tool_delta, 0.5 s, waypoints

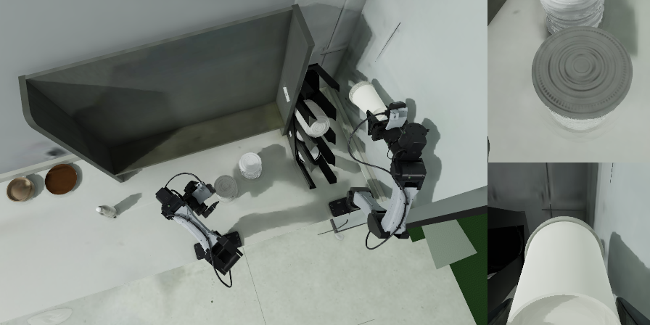R 436 1026 470, -23 32 92, 97 -1 24, 60. L -151 1345 259, 54 68 50, 65 4 -76, 98. Camera 1509, -1 96 28, 100 1 0

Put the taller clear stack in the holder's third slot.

R500500500500500500495 L496516505503514491501
